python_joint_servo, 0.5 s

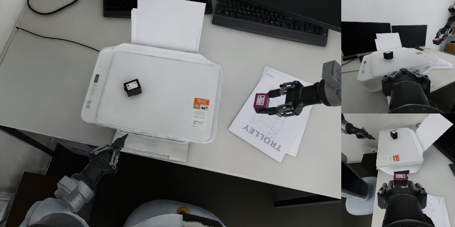R joints 60 48 -126 97 77 2 -44, 448 -137 219, 0 63 -77, 100 -7 -6, 46. L joints 144 -64 -50 -135 -24 -11 11, 280 230 176, 89 -35 -29, -37 -93 -1, 0. Camera 86 53 994, 33 8 -94, 22 -98 0
right.servo_j([1.055, 0.845, -2.195, 1.699, 1.352, 0.034, -0.776])
right.gripper.move(0.046)
left.servo_j([2.521, -1.114, -0.876, -2.353, -0.425, -0.197, 0.194])
left.gripper.move(0.000)

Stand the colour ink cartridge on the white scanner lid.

right.servo_j([0.923, 0.834, -2.064, 1.708, 1.382, 0.115, -0.717])
right.gripper.move(0.031)
left.servo_j([2.454, -1.214, -0.720, -2.266, -0.288, -0.323, 0.129])
